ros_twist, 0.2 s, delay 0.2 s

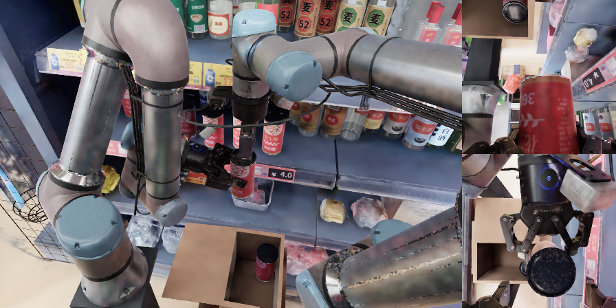R 230 -4 -127, 0 -1 -100, 100 -8 1, 88. L 237 3 -214, -3 -94 -34, 100 -3 -1, 66. Camera -328 -6 373, 74 6 -67, 8 -100 0

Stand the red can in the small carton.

right_twist: {linear: {x: 0.000, y: 0.000, z: 0.000}, angular: {x: 0.00, y: 0.00, z: 0.00}}
right_gripper: {position: 0.088}
left_twist: {linear: {x: -0.007, y: -0.010, z: 0.004}, angular: {x: 0.00, y: -0.01, z: -0.01}}
left_gripper: {position: 0.025}
